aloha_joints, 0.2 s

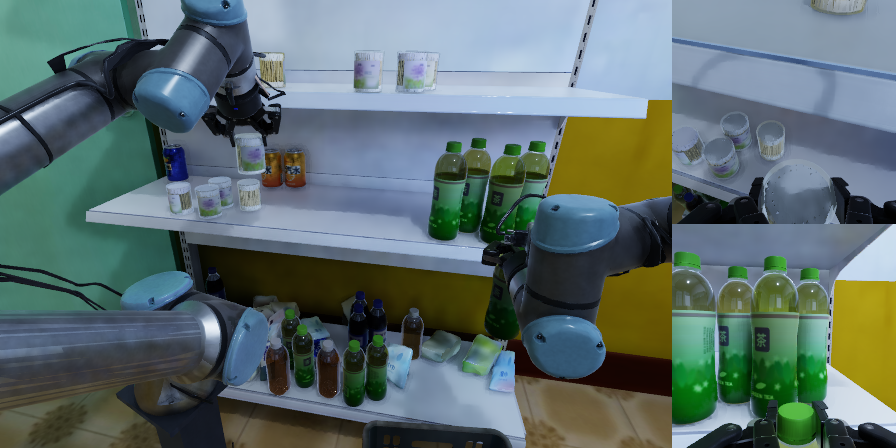R joints 141 -82 113 -26 126 3, 400 -32 602, 97 25 -7, 25 -97 0, 31. L joints -85 -34 -123 -71 113 -203, 251 477 770, 57 43 -70, 60 -80 0, 58. Camera -292 -57 908, 78 48 -40, 52 -86 -1
[-1.487, -0.601, -2.152, -1.244, 1.967, -3.548, 0.66, 2.457, -1.423, 1.964, -0.453, 2.206, 0.055, 0.36]

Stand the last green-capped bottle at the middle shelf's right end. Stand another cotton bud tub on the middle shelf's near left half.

[-1.279, -0.516, -2.399, -1.046, 1.886, -3.453, 0.21, 2.384, -1.597, 1.835, -0.150, 2.135, 0.050, 0.00]
